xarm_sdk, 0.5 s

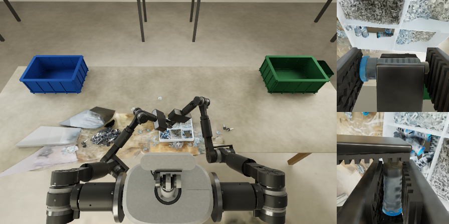R 543 -25 136, -10 57 -82, 15 -80 -57, 11. L 539 -18 136, 12 -69 -71, 98 17 0, 40. Camera -146 1 1275, 57 -1 -82, 0 -100 1
right.set_servo_cartesian([542.6, -25.3, 136.0, -144.9, -0.4, 10.2])
right.set_gripper_position(121)
left.set_servo_cartesian([539.0, -17.7, 135.8, -179.7, 44.8, 100.1])
left.set_gripper_position(420)

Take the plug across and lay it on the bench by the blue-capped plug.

right.set_servo_cartesian([544.0, -28.2, 135.7, -144.9, -0.4, 10.2])
right.set_gripper_position(251)
left.set_servo_cartesian([539.9, -16.0, 137.0, -179.7, 44.8, 100.1])
left.set_gripper_position(337)
